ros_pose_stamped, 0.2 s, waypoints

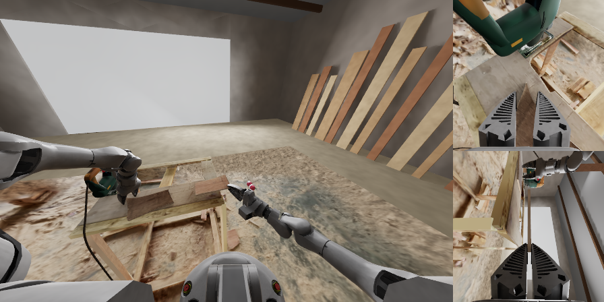R 454 7 801, 72 70 -1, 2 0 100, 9. L 414 597 755, 17 42 -89, 90 -43 -2, 55. Base. Camera -124 27 1338, 89 0 -46, -1 -100 0
right_pose: {position: {x: 0.4544, y: 0.0068, z: 0.8009}, orientation: {x: 0.283, y: 0.653, z: 0.649, w: 0.269}}
right_gripper: {position: 0.0094}
left_pose: {position: {x: 0.4142, y: 0.5973, z: 0.7554}, orientation: {x: -0.824, y: -0.518, z: -0.189, w: 0.133}}
left_gripper: {position: 0.0550}
base: {forward: 0.0000, left: 0.0000, turn_left: 0.000}

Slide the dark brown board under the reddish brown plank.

right_pose: {position: {x: 0.4544, y: 0.0068, z: 0.8009}, orientation: {x: 0.284, y: 0.653, z: 0.649, w: 0.269}}
right_gripper: {position: 0.0000}
left_pose: {position: {x: 0.4142, y: 0.5973, z: 0.7554}, orientation: {x: -0.824, y: -0.517, z: -0.189, w: 0.134}}
left_gripper: {position: 0.0382}
base: {forward: -0.0003, left: 0.0001, turn_left: 0.000}
